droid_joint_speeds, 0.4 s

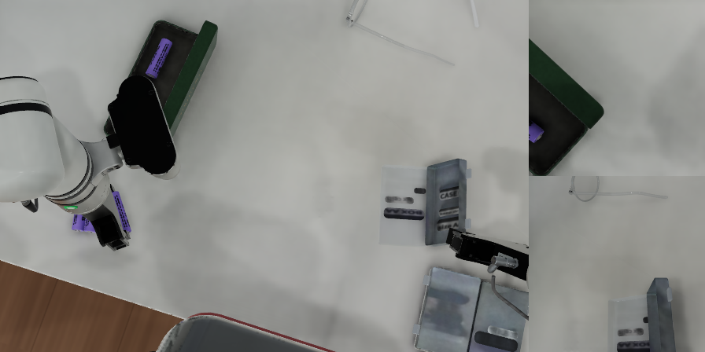R joints 17 79 -133 -93 -104 -40 197, 305 -151 59, 24 51 -83, 19 -86 -47, 9. L joints -27 -79 136 108 125 76 -185, 227 232 54, 1 -5 -100, -81 -58 2, 49. Camera 96 16 1017, 22 6 -97, 28 -96 0

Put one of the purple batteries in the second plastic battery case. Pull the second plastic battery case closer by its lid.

[-0.35, 0.17, 0.01, -0.50, -0.84, -0.14, 0.69, 0.95, -0.06, -0.24, -0.06, 0.02, 0.14, 0.19, -0.64, 0.34]
